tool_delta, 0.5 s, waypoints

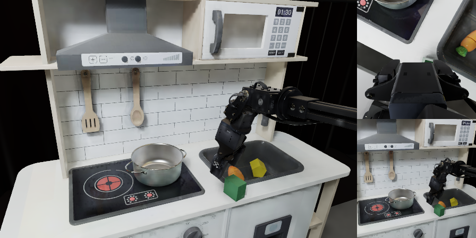R 104 275 440, -17 97 19, 64 -4 76, 48. Camera 356, 1 38 93, 100 -3 0

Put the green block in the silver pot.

R469521499498501524501
